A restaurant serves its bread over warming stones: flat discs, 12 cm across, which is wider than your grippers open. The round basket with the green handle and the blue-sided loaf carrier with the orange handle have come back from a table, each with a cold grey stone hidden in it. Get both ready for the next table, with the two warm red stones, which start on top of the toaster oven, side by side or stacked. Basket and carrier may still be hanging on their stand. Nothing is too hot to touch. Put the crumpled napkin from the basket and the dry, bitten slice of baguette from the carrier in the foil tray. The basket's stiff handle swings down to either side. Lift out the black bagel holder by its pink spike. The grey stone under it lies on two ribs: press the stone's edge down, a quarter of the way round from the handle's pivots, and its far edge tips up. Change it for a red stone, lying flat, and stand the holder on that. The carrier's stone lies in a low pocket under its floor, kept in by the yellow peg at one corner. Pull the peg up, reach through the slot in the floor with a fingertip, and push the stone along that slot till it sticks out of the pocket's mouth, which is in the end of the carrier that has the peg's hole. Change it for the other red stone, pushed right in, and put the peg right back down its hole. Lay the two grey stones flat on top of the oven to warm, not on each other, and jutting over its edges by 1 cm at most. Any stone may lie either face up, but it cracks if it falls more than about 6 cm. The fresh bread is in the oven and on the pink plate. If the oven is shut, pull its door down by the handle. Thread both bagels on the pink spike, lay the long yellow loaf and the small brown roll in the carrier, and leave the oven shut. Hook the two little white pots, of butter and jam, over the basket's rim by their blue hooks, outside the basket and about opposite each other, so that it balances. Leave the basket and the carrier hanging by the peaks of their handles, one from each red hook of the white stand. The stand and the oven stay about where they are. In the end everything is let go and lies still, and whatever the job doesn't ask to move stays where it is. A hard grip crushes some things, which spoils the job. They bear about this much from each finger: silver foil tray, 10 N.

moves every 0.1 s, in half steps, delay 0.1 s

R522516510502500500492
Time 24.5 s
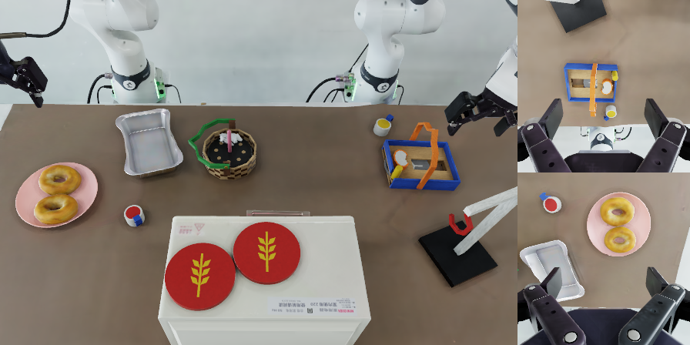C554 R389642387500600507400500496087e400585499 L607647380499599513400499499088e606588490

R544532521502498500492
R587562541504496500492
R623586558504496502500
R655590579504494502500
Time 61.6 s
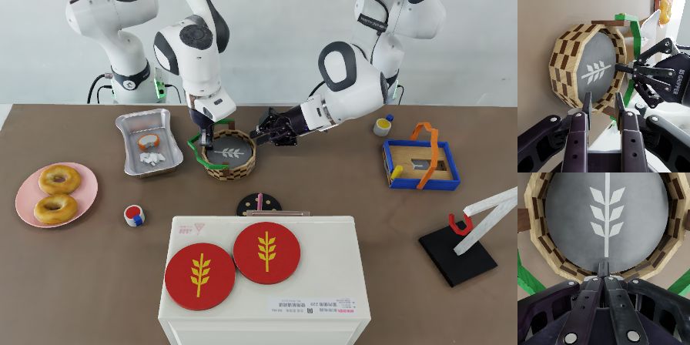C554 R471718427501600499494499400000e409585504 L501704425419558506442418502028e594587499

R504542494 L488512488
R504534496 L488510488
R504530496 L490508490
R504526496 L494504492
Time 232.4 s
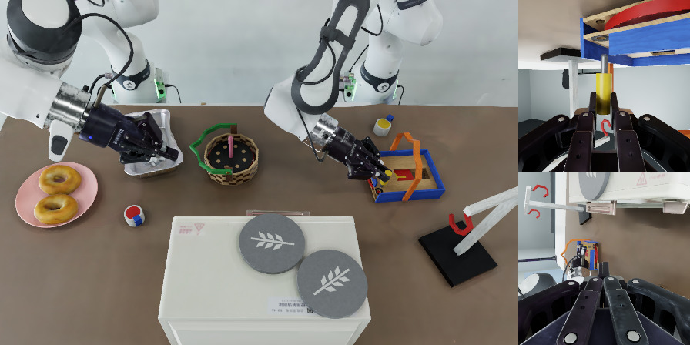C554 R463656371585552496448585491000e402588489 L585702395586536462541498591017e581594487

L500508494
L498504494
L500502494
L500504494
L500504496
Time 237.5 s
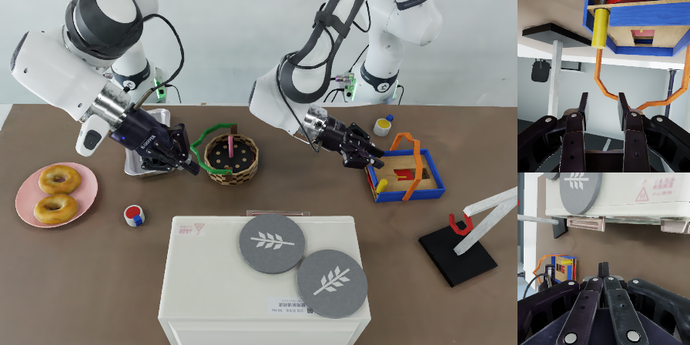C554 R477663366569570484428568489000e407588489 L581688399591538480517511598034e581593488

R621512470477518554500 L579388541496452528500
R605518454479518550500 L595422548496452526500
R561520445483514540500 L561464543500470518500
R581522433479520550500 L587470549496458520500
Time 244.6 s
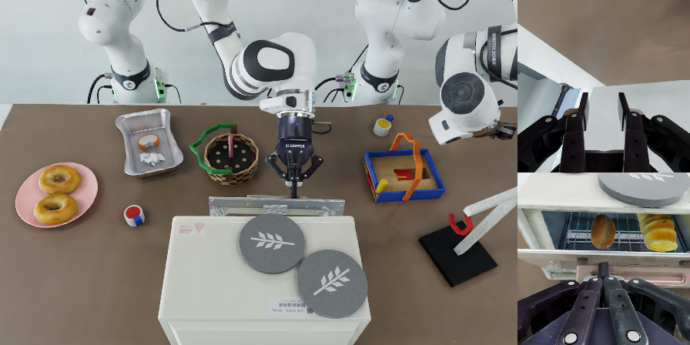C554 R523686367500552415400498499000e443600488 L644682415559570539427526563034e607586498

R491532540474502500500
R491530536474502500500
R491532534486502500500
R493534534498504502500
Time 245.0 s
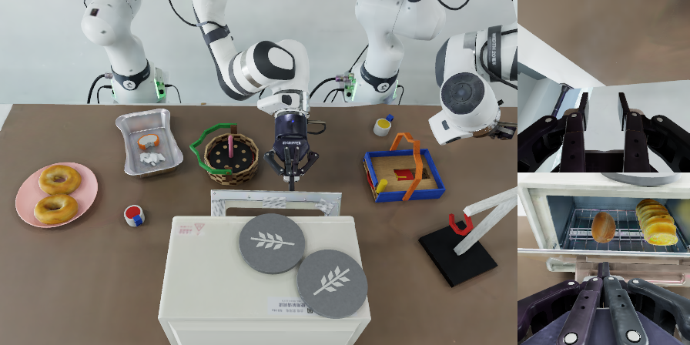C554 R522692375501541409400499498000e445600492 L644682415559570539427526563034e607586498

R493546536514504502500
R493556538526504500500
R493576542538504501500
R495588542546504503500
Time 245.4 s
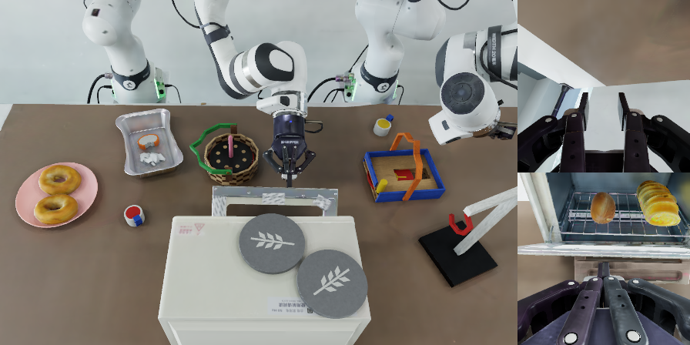C554 R522701382501550413400499499000e445600493 L644682415559570539427526563034e607586498

R493590532544504503500
R496590522538502501500
R498584508526502500500
R500580500518502500500
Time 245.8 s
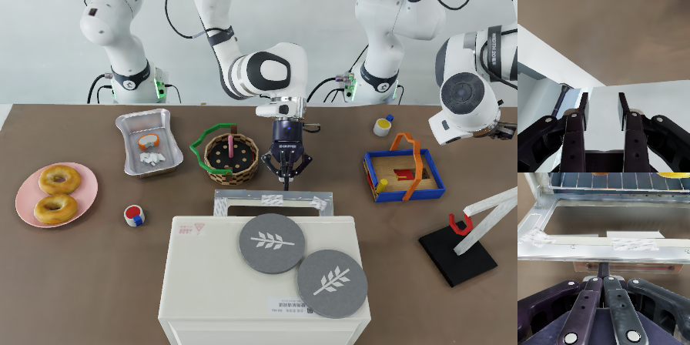C554 R521713388500566425400499499000e446601490 L644682415559570539427526563034e607586498

R500570494510502502500
R504562490506502502500
R506540486
R510520484
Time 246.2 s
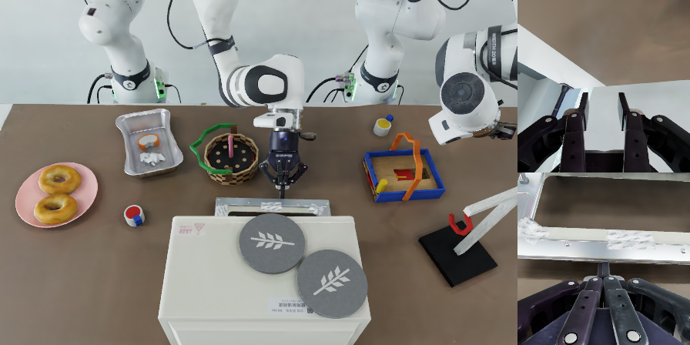C554 R519723389499569427400497498000e448604488 L644682415559570539427526563034e607586498

R514506480
R514500480
R514500480
R514502482
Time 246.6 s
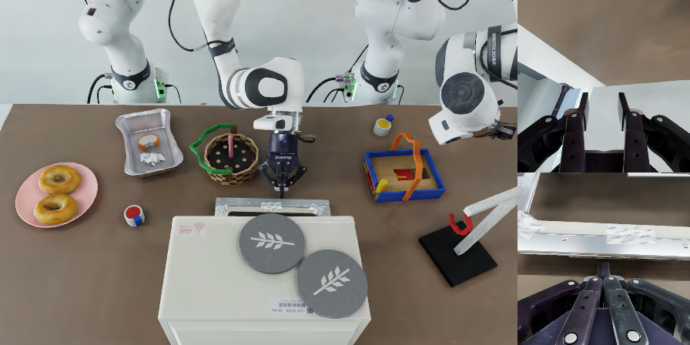C554 R520723389499569427400497498000e449605488 L644682415560570539427526563034e607586498

R512504484
R508506488
R504506492
R502504496
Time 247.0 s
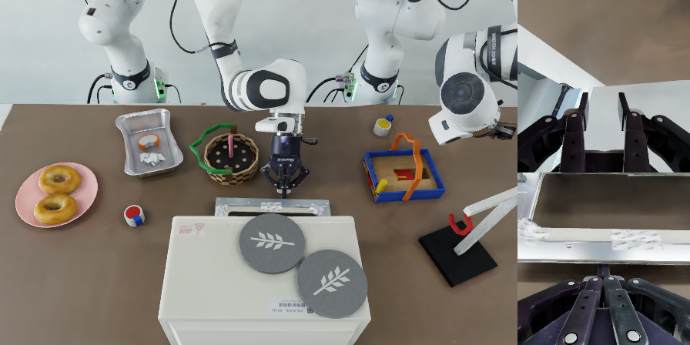C554 R521724387499569428400499500000e450606487 L644682415560570539427526563034e607586498

hold
R498496500
R496494500
R496494502
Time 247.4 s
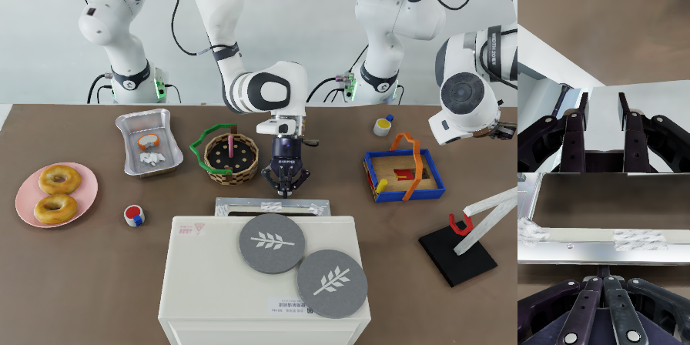C554 R521724387499569427400498500000e451607487 L644682415560570539427526563034e607586498

R498496504
R498496504
R498496506
R498496506
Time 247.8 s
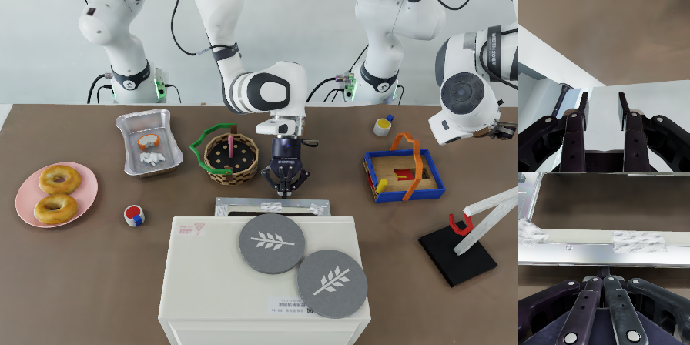C554 R521724386499569428400498500000e451607487 L644682415560570539427526563034e607586498

R498496506
R498496504
R496496504
R496496502
R496496502
R496492522
R495488542
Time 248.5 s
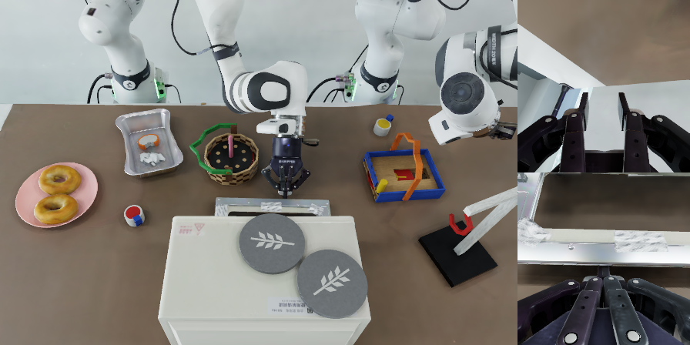C554 R522724387499569427400498499000e451606488 L644682415560570539427526563034e607586498

R493474552
R489458552
R483424538500506500500
R478398526502506500500
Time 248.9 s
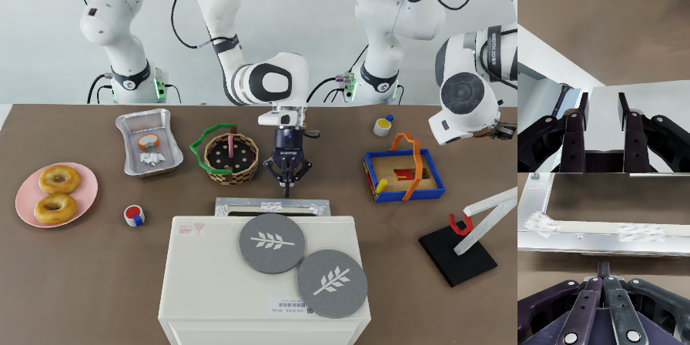C554 R523719393499569427400498499000e447603490 L644682415560570539427526563034e607586498

R444398515504524496540
R410410512508542494540
R362438514512566490540
R332458517516584488540
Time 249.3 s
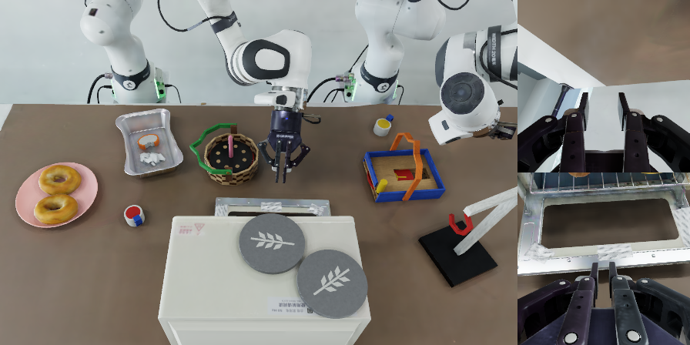C554 R513704393488571431402501518025e438596493 L644682415560570539427526563034e607586498

R314468515518596484528
R306472513516604482517
R304476509516606480500
R302478507514608480500
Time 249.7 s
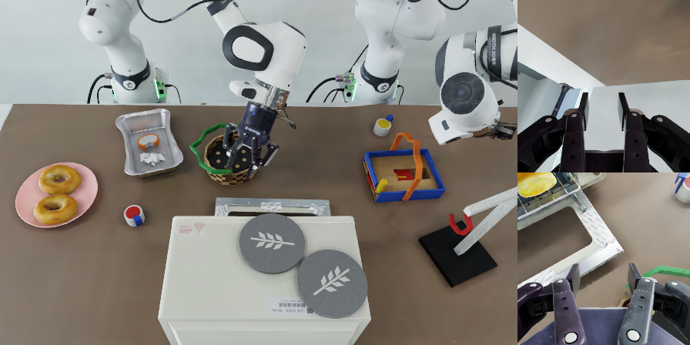C554 R488701395464578449419502559054e429592493 L644682415560570539427526563034e607586498

R302484505514608478500
R302490505514608478500
R302494505514608478500
R304496507516608476500
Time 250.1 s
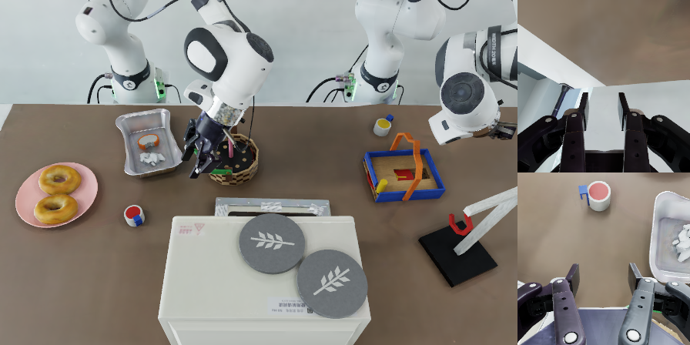C554 R458699395454587483463499593054e421590491 L644682415560570539427526563034e607586498

R306496507516606476500
R308496507516606474500
R310498505516604472500
R312500503516602472500
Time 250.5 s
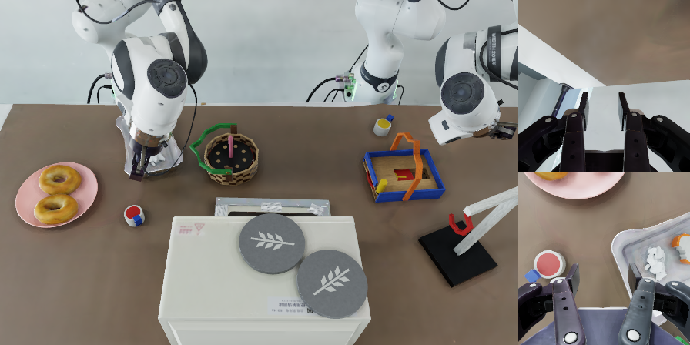C554 R424700396470593520522486597054e411589488 L644682415560570539427526563034e607586498

R314508501517600470500
R316518495517596468500
R314532489517592466500
R310544481519590468500
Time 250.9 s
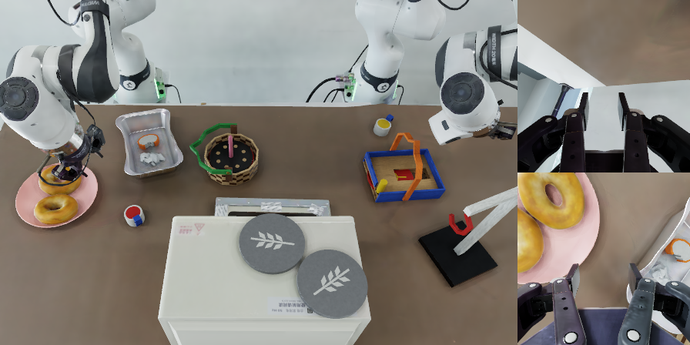C554 R400701398502594534558471576054e404589484 L644682415560570539427526563034e607586498

R320552477520580472500
R332556475522572476500
R370552476520552484500
R402546478518538490500
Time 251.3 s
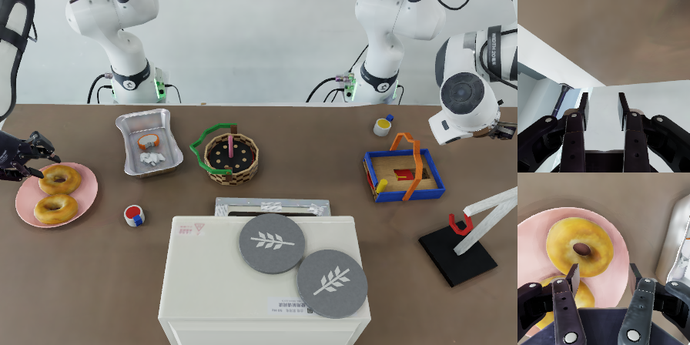C554 R372706398540587530577451541054e400595472 L644682415560570539427526563034e607586498

R444534481514520498500
R472520484512508502500
R488510488510502504500
R492506490508500504500
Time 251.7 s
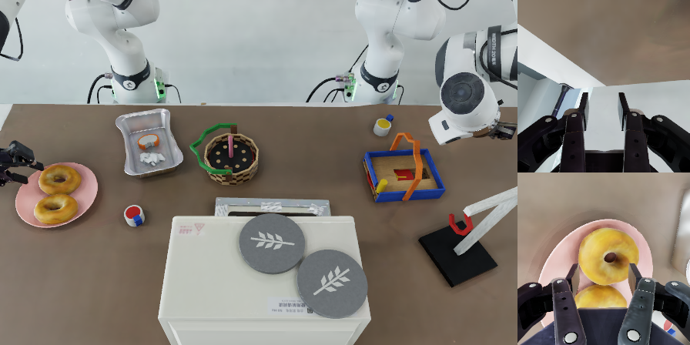C554 R366710397545585529578447533054e399600464 L644682415560570539427526563034e607586498

R490508494508502504500
R488510496508502504500
R488510498508502504500
R490510498508502504500
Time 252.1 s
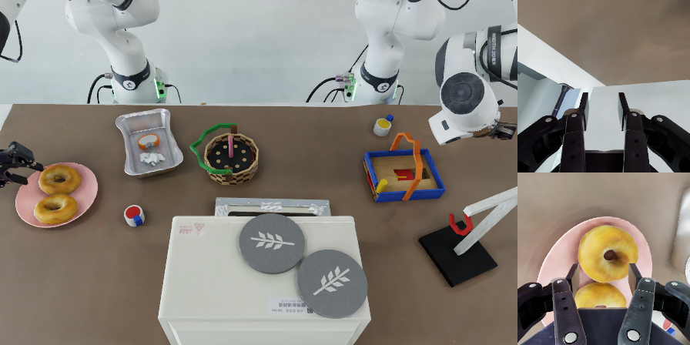C554 R366709396544584530578447533054e399600463 L644682415560570539427526563034e607586498

R492506500506502504500
R494502500
R496498502
R498494504
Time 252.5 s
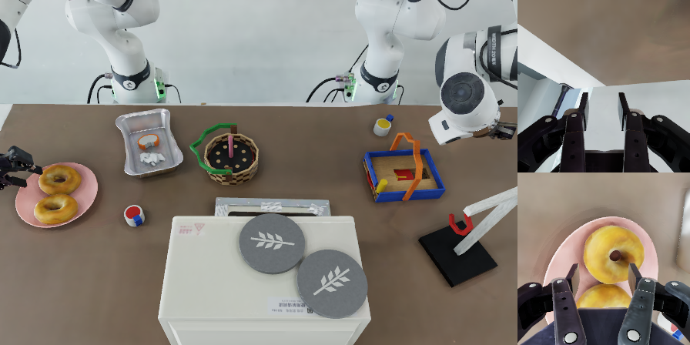C554 R365711395543584532580448530054e399602460 L644682415560570539427526563034e607586498

R498494504
R500496504
R500496504
R502496504
R502496504
R502496504
R502496504
R502496502
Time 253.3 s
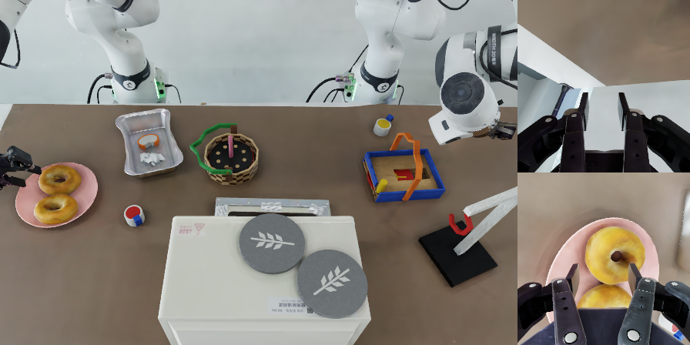C554 R364711396543584532580448530054e399602460 L644682415560570539427526563034e607586498

R504496502
R504496502
R504498502
R502500504
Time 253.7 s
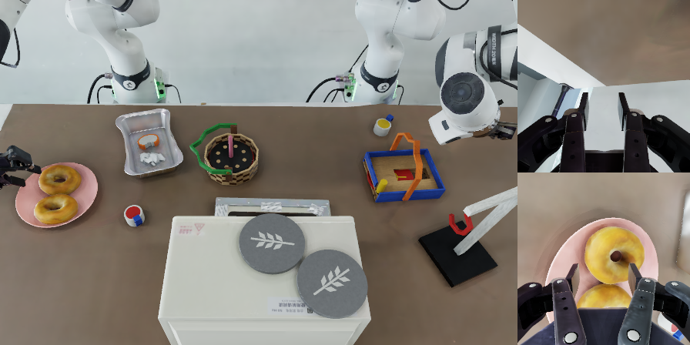C554 R364710395543585532580448530054e399602461 L644682415559570539427526563034e607586498

R502502504
R502502504
R502504504
R510516508498502498500
R518528512
R524542514496504500500
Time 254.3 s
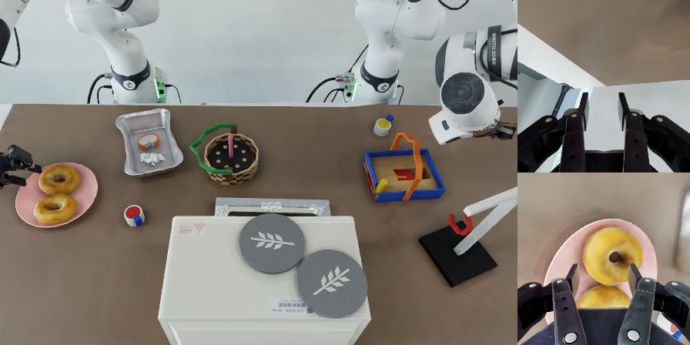C554 R365711396543584533580447530054e399602461 L644682415559570539427526563034e607586498

R528552512
R528550508
R528544506
R518528498494504498500
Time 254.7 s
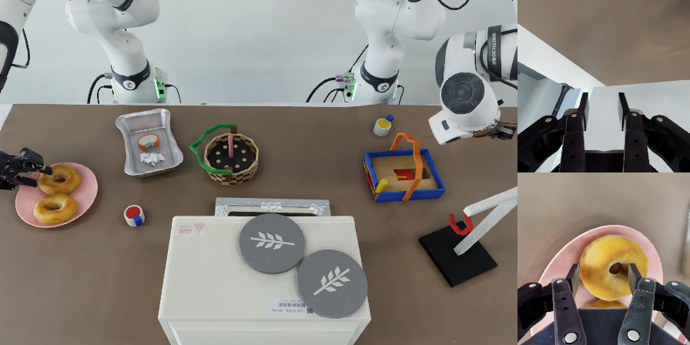C554 R368718400543584533580448529054e400601461 L644682415559570539427526563034e607586498

R512516492494504498500
R506506486494504498500
R504504484492504498500
R504504484492504498500
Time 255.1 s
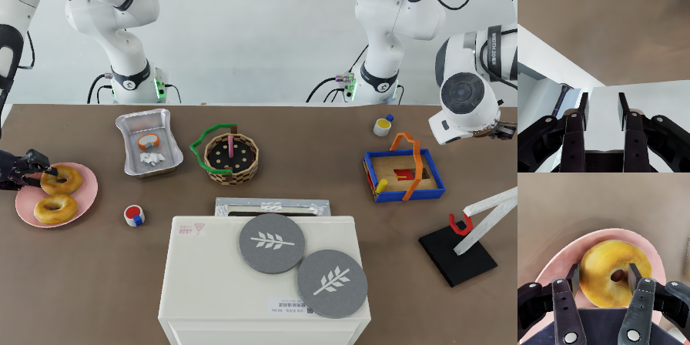C554 R369720401542584534580448529054e400601461 L644682415559570539427526563034e607586498

R504504484492504498500
R504504488494504498460
R502504492496502498460
R502502496498500500460
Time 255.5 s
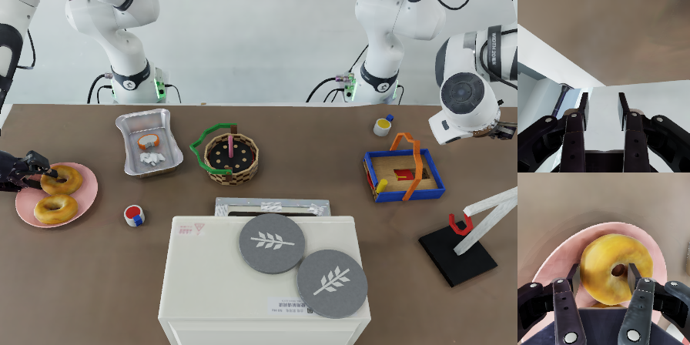C554 R370720399544584531580448529038e400601462 L644682415559570539427526563034e607586498

R500500498498500500462
R500500502498498500472
R498502502500500500472
R498474502500500500472
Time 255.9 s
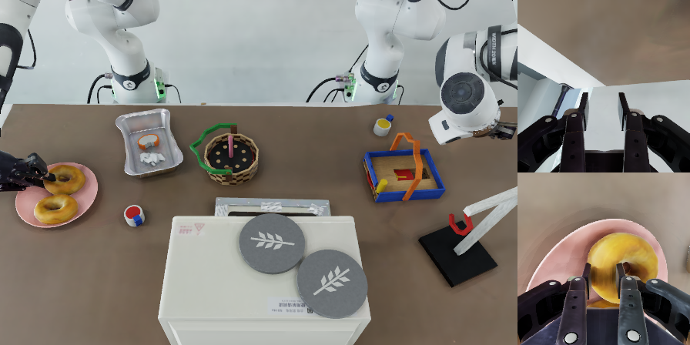C554 R370720399544585530580448529027e400601462 L644682415559570539427526563034e607586498

R498448502
R502414504500496500490
R506386508502494500490
R534380515502474500490
